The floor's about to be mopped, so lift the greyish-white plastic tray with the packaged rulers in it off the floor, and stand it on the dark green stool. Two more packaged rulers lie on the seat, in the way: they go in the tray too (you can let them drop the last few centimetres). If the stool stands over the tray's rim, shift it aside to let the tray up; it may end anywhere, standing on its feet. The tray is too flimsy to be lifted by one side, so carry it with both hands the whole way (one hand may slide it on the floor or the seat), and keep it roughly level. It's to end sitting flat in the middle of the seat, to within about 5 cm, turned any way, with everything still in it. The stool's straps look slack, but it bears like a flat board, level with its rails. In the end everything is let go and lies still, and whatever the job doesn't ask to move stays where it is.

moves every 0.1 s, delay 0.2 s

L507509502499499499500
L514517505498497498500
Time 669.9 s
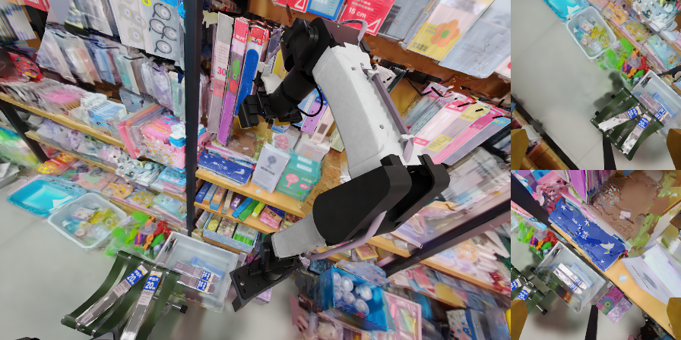C544 R520569361477588542589502546094 L399568296476588540587501549094

L526530507498494497500
L534535507498491498500
L540543505497488497500
L541548505497485496500
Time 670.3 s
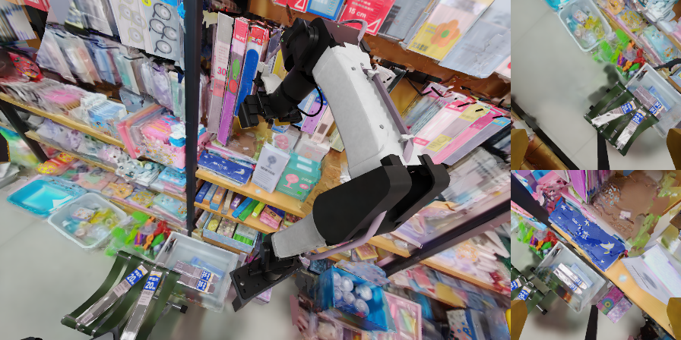C544 R520569361477588542589502546094 L407579299481591536587499549094

L540553503496483495500
L540554501496481496500
L539554499497481496500
L538555498497481496500
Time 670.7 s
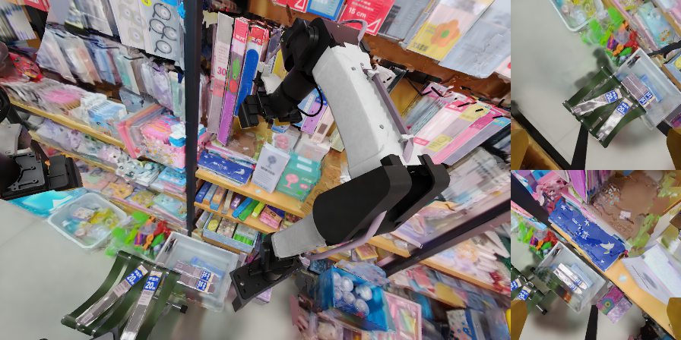C544 R520569361477588542589502546094 L423598302484595527583498555094

L537556496497481496500
L537559495496481495500
L537562492494482495500
L537563489494482495500
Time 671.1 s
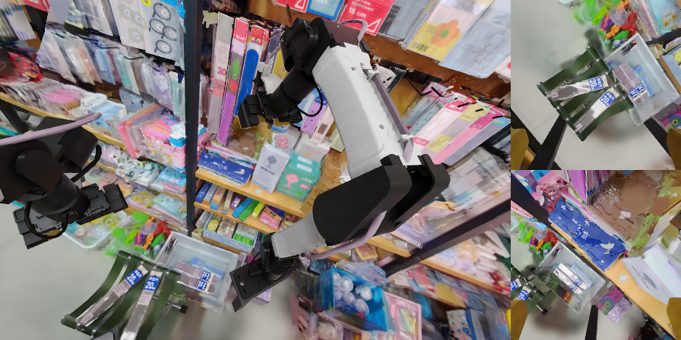C544 R520569361477588542589502546094 L438618302487597521576496565094

L536563486494482495500
L536564484494483494500
L536564480494483494500
L537564477493484493500
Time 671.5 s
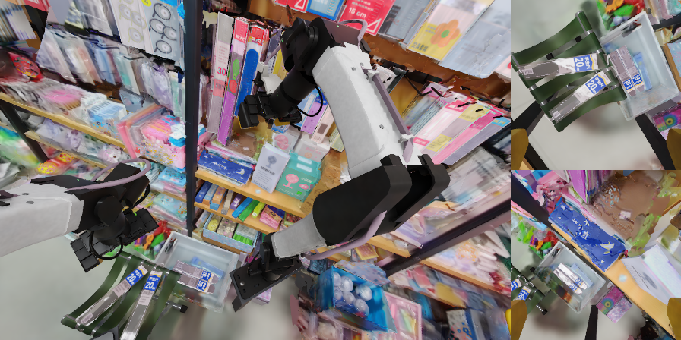C544 R520569361477588542589502546094 L451640299490599514566497575094

L536564473492484492500
L535564471492484492500
L534563467491484492500
L533563465490484493500
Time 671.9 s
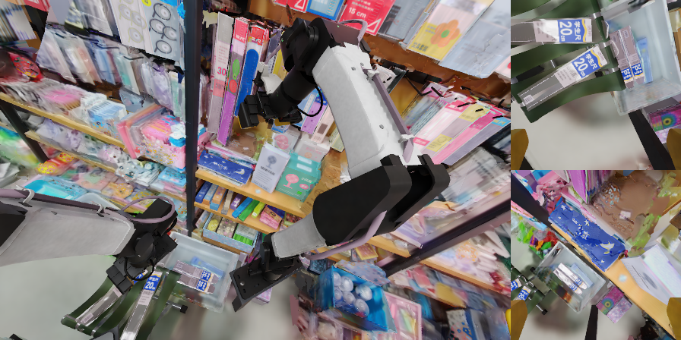C544 R520569361477588542589502546094 L464662293496600508557496582094

L531562463490484493500
L530561461490485493500
L524553462491486494495
L520546465491487495495
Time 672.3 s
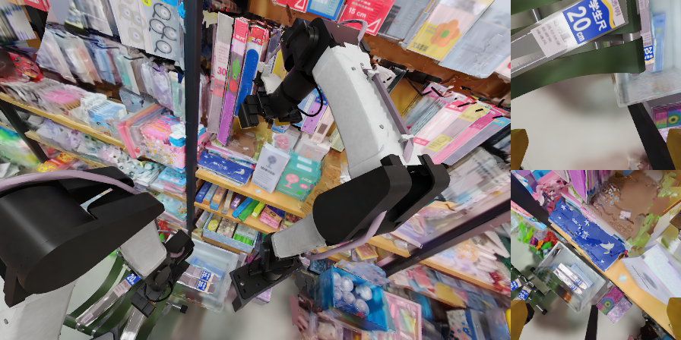C544 R520569361477588542589502546094 L475684284503600502547497588094

L517533476494489496500
L516525484495491496500
L512513492497493497500
L508506496498496497500
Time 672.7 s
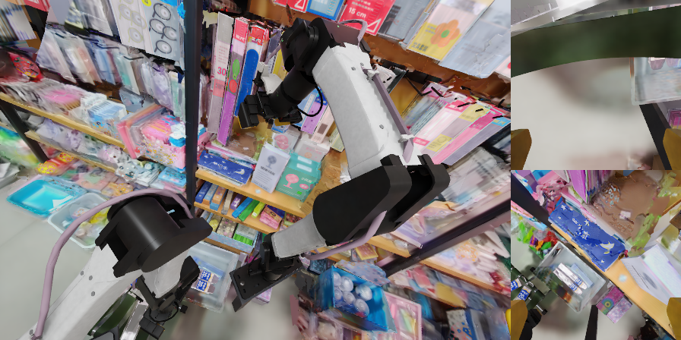C544 R520569361477588542589502546094 L480697275506600496538502592089

L505502498499498498500
L504501499
L504502499
L504502499
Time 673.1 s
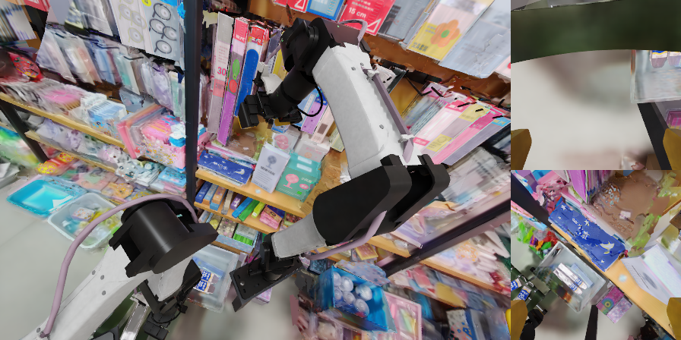C544 R520569361477588542589502546094 L481698274507600496535502594089

L502501498
L502500499
hold
hold
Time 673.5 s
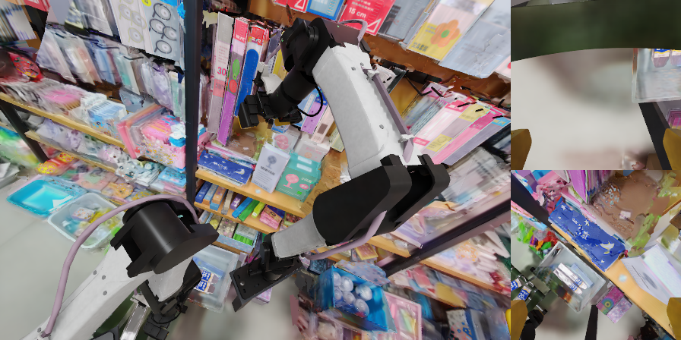C544 R520569361477588542589502546094 L481699274508600495534502594089

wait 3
L499510500500498500500
L499520500500496500500
L496529499499494501500
L494531499499493501500
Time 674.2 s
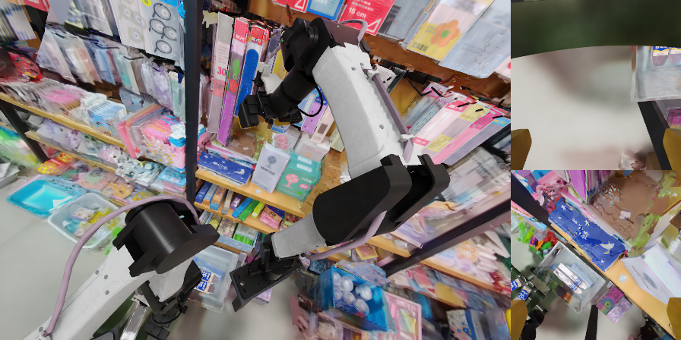C544 R520569361477588542589502546094 L482702274509599495534501594089

L489524501500494501500
L485516503500494501500
L482507506500495501500
L480503508
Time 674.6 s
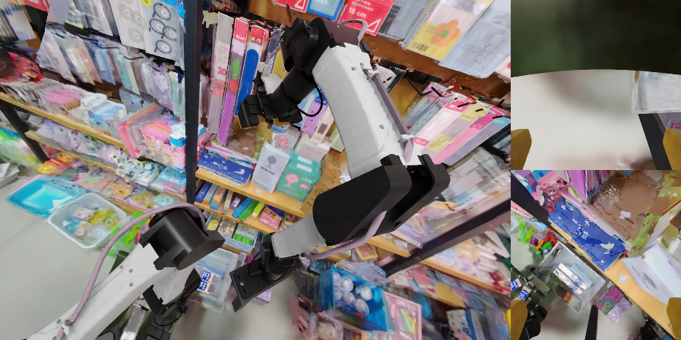C544 R520569361477588542589502546094 L480711274509599495529502596089

L480501507
L477500504
L467501503
L458501502499501504500
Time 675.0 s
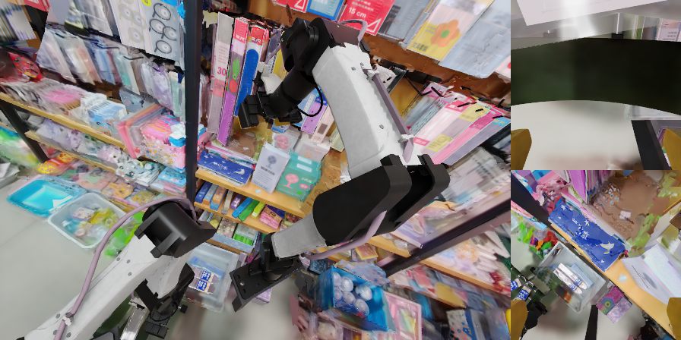C544 R520569361477588542589502546094 L478711277513599496525500597089

L449501500499502506500
L445502498499504507500
L445502497499505507500
L446502498499506507500
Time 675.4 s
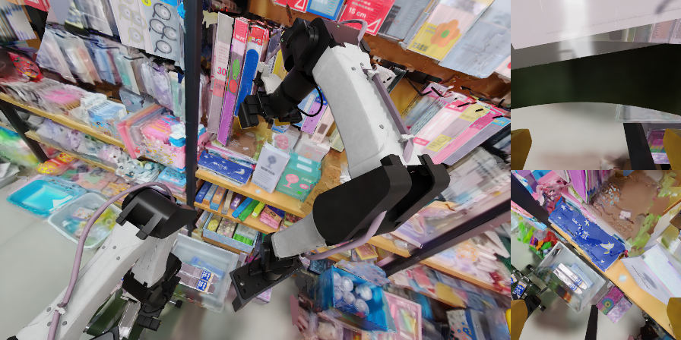C544 R520569361477588542589502546094 L469711281516599497522500598089

L447502499500506508500
L448501499499507508500
L449501500499507508500
L449501503500507507500
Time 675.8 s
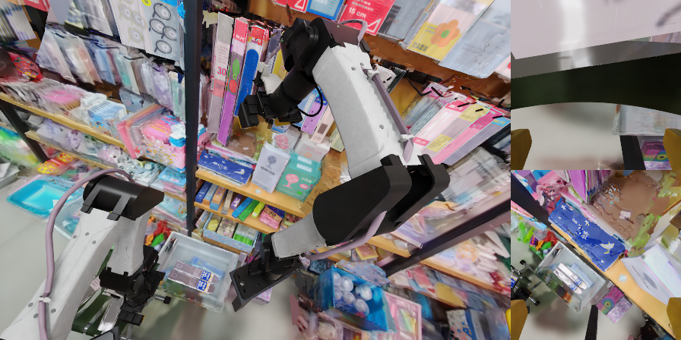C544 R520569361477588542589502546094 L456711283517599497520500598089

L450501509502506507500
L449501512502506508500
L449500515502507508500
L448499517503507508500
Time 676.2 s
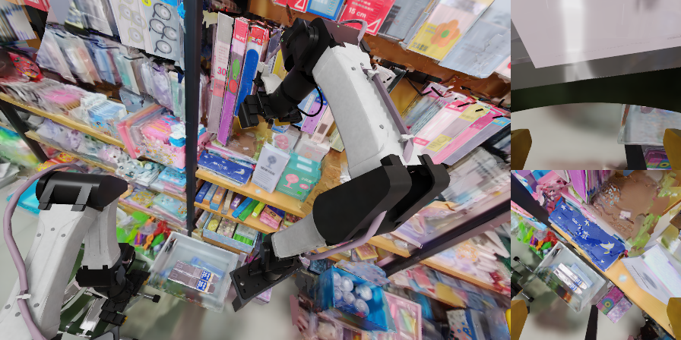C544 R520569361477588542589502546094 L444711283518598494521502598089

L446498519504506509500
L444497522504506509500
L443497524504506509500
L442498525505505510500
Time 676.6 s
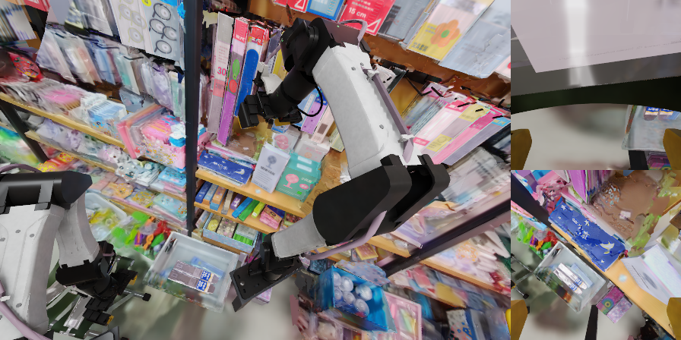C544 R520569361477588542589502546094 L434712283519598492522504598089

L447498523505505510500
L453498521504505510500
L469494516504505509500
L482489512504504508500
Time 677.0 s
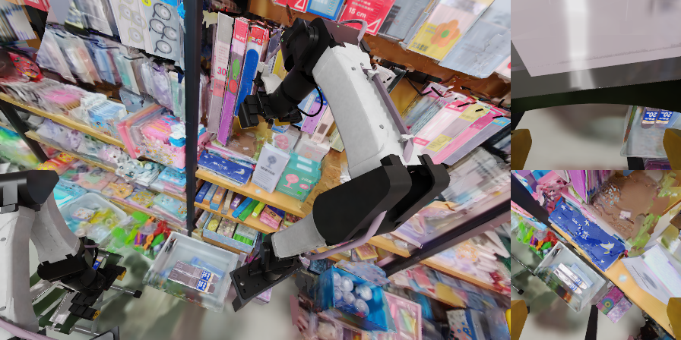C544 R520569361477588542589502546094 L424712286518598493522503597089

L489481510503504508500
L490474511504503508500
L491469510503503507495
L492469506502502505495
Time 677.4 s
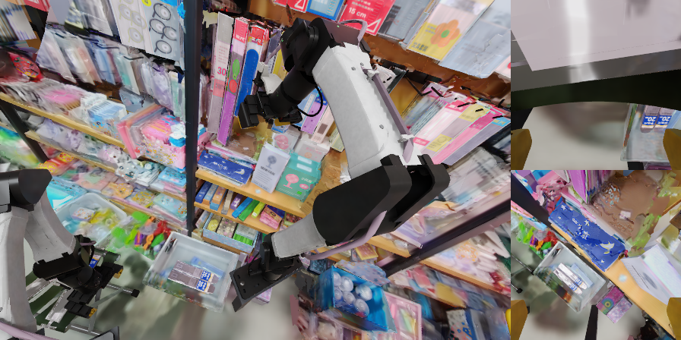C544 R520569361477588542589502546094 L422709288515599494524502597089

L492478504501501504500
L492486503500501504500
L493491501500501504500
L493492501500501504500
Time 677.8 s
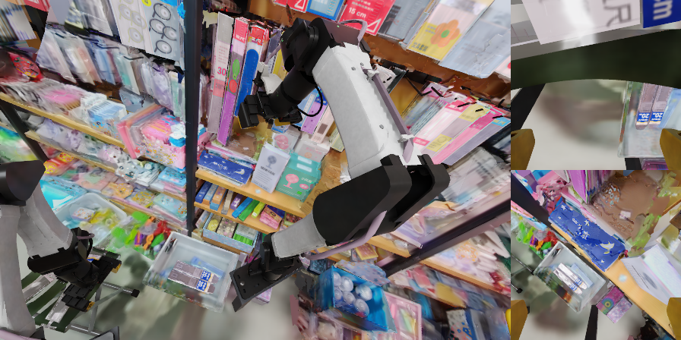C544 R520569361477588542589502546094 L422703290514599496525500597085

L493492502500500504500
L492492503501500504500
L493494503501501503500
L496496501
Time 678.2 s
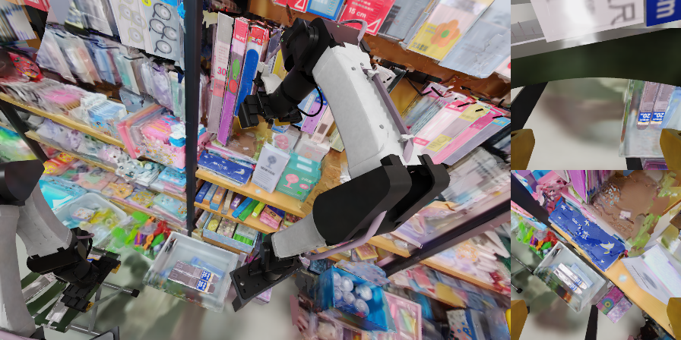C544 R520569361477588542589502546094 L421702290512599496525501597085

L498498499
hold
hold
hold
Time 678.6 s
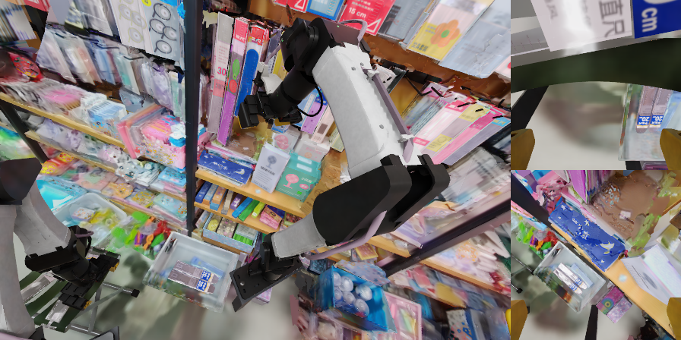C544 R520569361477588542589502546094 L420702290510599496525501597085

hold
L494496501501513501500
L489491502502526501500
L483489505503537502500
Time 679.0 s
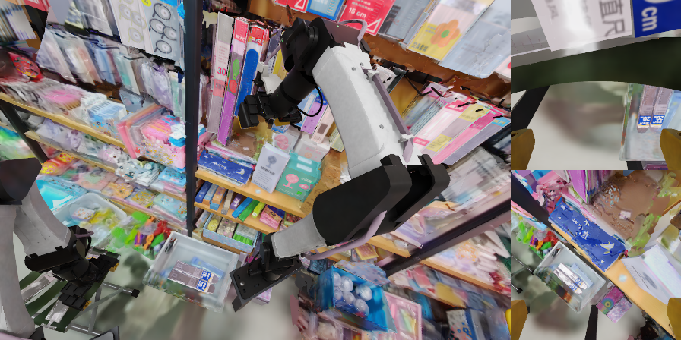C544 R520569361477588542589502546094 L420701290510599496529501596085

L479488507504542503500
L478490505504544503500
L476491508504546503500
L474492509504547503500
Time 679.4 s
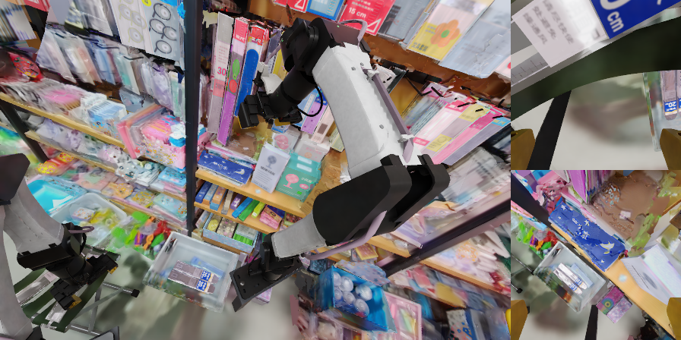C544 R520569361477588542589502546094 L416697289508599494562500579085

L473493511505547503500
L472494511505547503500
L472495511505548502500
L474497511504546502495
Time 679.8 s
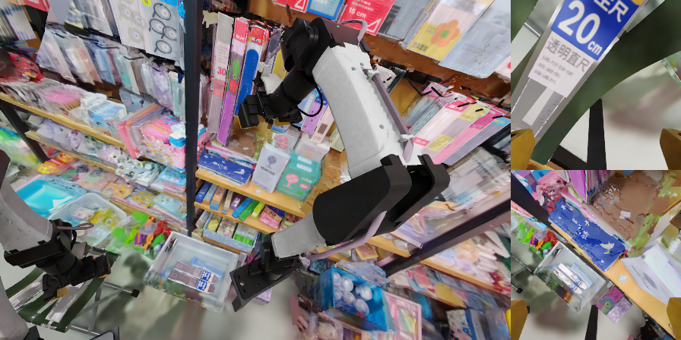C544 R520569361477588542589502546094 L409695290504600495590499544085

L475498511505544502495
L482499510504531502500
L488499508503519501500
L492500507502509501500
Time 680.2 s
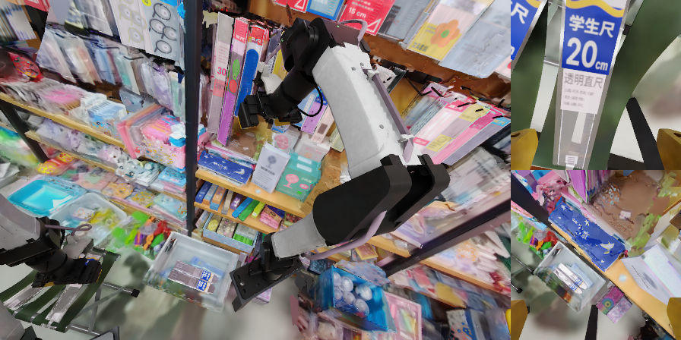C544 R520569361477588542589502546094 L403694291501600497600499504080

L493500508503504501500
L494500507
L494500506
L495500506
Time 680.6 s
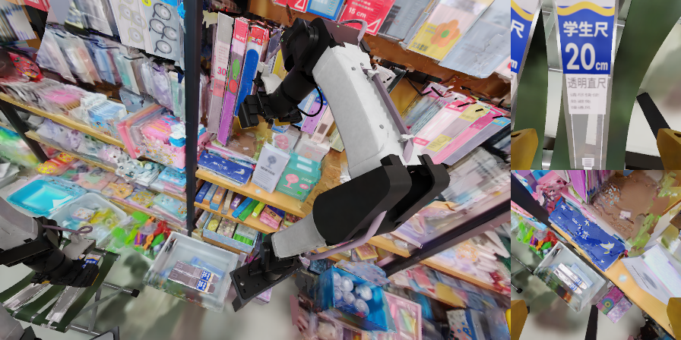C544 R520569361477588542589502546094 L402694291501600497600499496080

L497500505
L499500503
hold
hold
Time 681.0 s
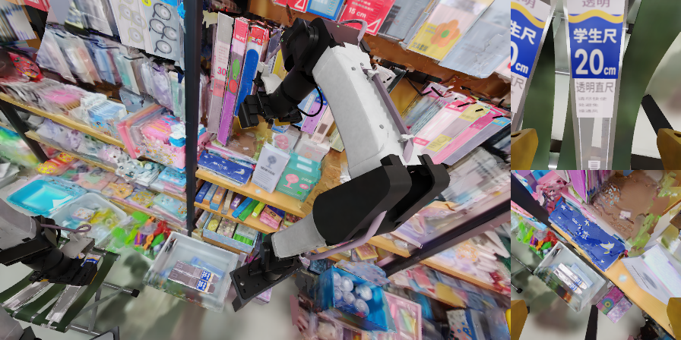C544 R520569361477588542589502546094 L400694292500600498600500496080

L499507493500501500500
L498514486500502500500
L501522480499503498500
L509531472495503496500
L516531474494503495500
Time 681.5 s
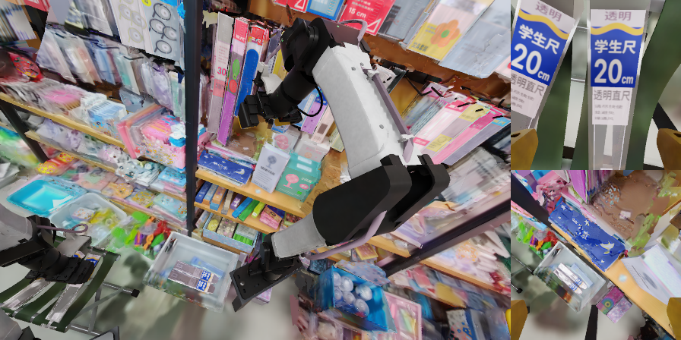C544 R520569361477588542589502546094 L396695294496600503600505496080

L516525480495503495500
L512520486496502496500
L510519489497501497500
L509515491497500497500
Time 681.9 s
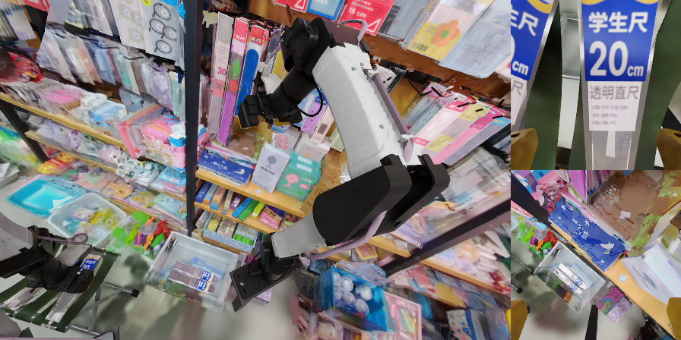C544 R520569361477588542589502546094 L397702289498600501600502493080

L510512490497500497500
L510510490497500497495
L510509489497500497495
L510509489497500497490
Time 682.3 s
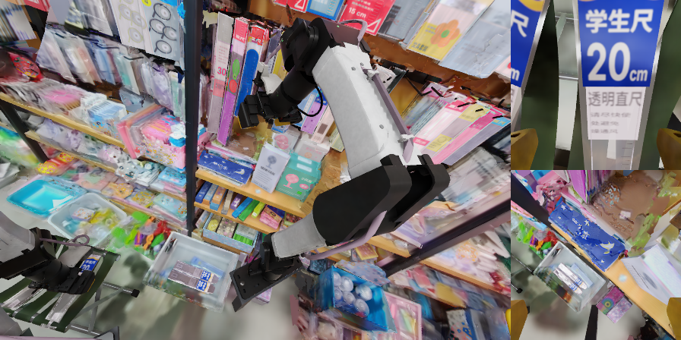C544 R520569361477588542589502546094 L397703290498600501600503493078

L510509489497500497490
L509507491497500497490
L507506493498500498490
L506505493497500498490
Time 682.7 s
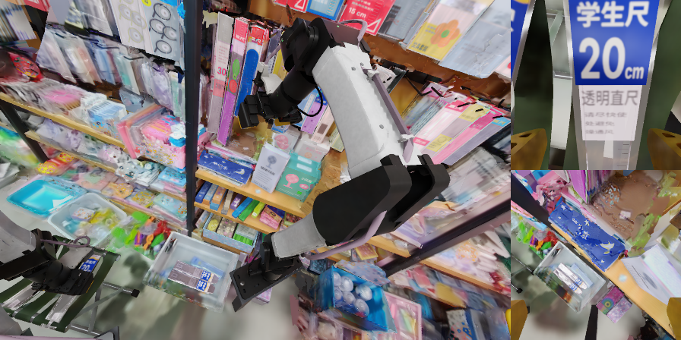C544 R520569361477588542589502546094 L398704289499600500600501493064

L506504493498500498490
L506504493498500498490
L506504493498500498490
L506503493498500498490
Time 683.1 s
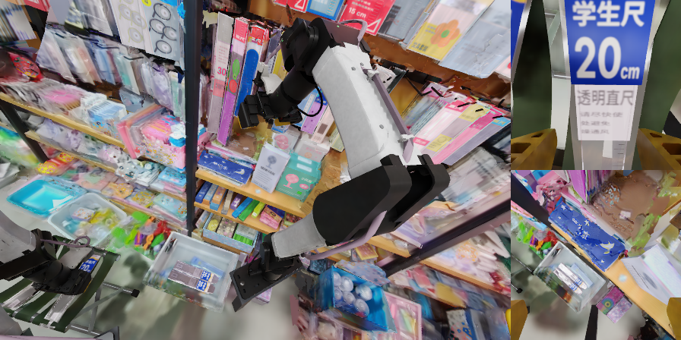C544 R520569361477588542589502546094 L398704289499600500600501493049

L506503493498500498490
L506503493498500498490
L506503493498500498490
L506503493498500498495
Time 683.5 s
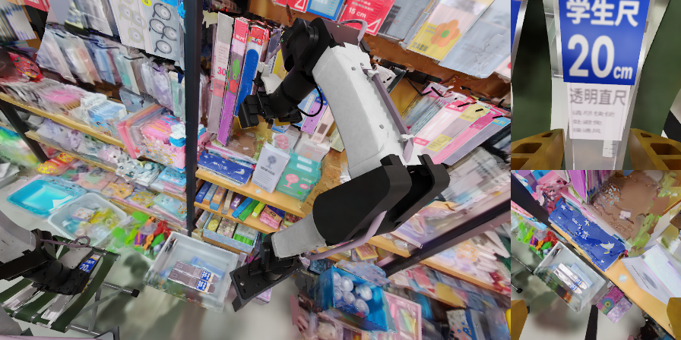C544 R520569361477588542589502546094 L398704289499600500600501493042

L506503493498500498495
L506503493498500498495
L505503494498500499505
L505503494
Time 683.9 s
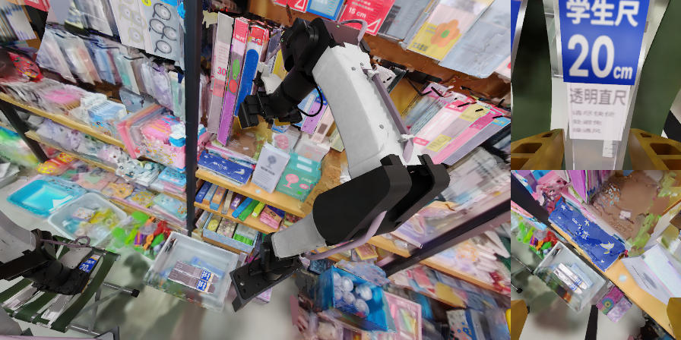C544 R520569361477588542589502546094 L398704289499600500600501493042

L506503494
L506491494498496498500
L505480494498493498500
L505460498499486499500
L500441506502481502500
L509440526505476506500
L523449538507474508500
L549469540505471505500
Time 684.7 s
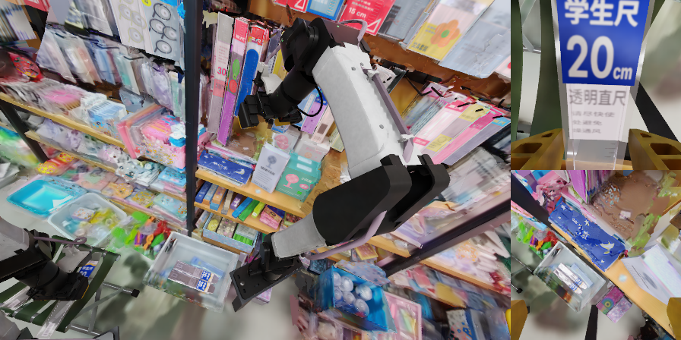C544 R520569361477588542589502546094 L404692284504600494600496508042

L561483537503467503500
L567493536502463502500
L567497538504460503500
L567504539504459502500
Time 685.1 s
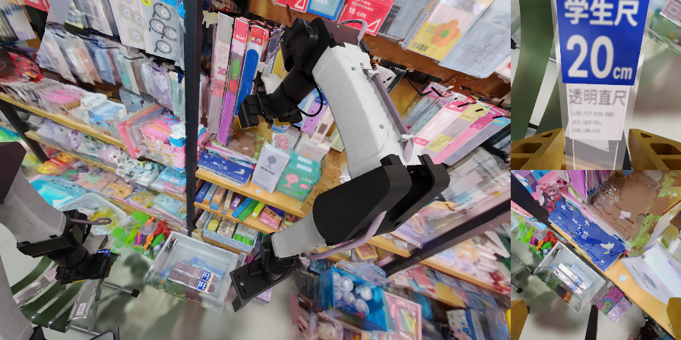C544 R520569361477588542589502546094 L423687294501600494596501527042

L567511539503458502500
L566519537503458501500
L566523536503459501500
L563531533503459500500
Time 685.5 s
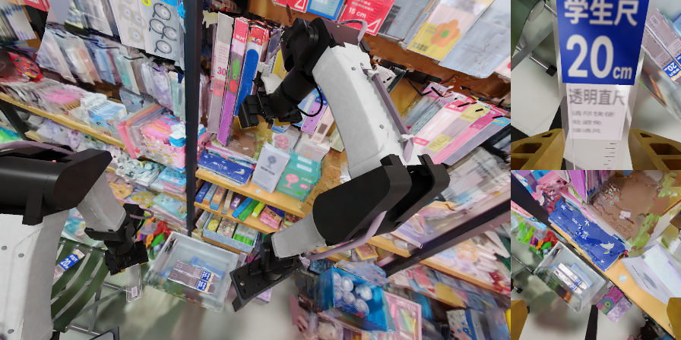C544 R520569361477588542589502546094 L446692305499600496584503555042

L560536531502460500500
L554544527502461500500
L550550525502462500500
L542557521502463500500
